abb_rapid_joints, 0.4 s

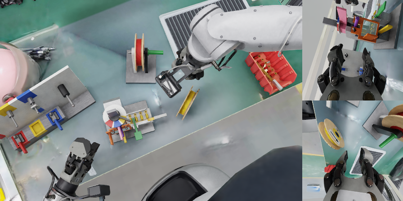R joints 14 -25 -18 -112 -22 -38 63, 384 -252 157, 11 13 -99, 99 -1 10, 37. L joints 62 -38 -27 -87 116 28 37, 383 99 141, 40 -91 4, -20 -13 -97, 54. Camera 224 2 891, 20 -16 -97, -62 -78 0
T_ROB_R: MoveAbsJ [14.0,-24.9,-17.8,-112.1,-21.7,-37.9,63.1], vmax, fine, tool0;
T_ROB_R: g_MoveTo 36.6;
T_ROB_L: MoveAbsJ [61.5,-38.3,-27.5,-87.4,115.9,28.0,37.2], vmax, fine, tool0;
T_ROB_L: g_MoveTo 54.3;

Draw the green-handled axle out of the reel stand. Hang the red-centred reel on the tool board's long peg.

T_ROB_R: MoveAbsJ [4.6,-20.7,-15.0,-91.1,-26.5,-43.0,31.0], vmax, fine, tool0;
T_ROB_R: g_MoveTo 34.4;
T_ROB_L: MoveAbsJ [60.7,-38.7,-35.4,-101.9,98.8,10.7,17.5], vmax, fine, tool0;
T_ROB_L: g_MoveTo 55.4;
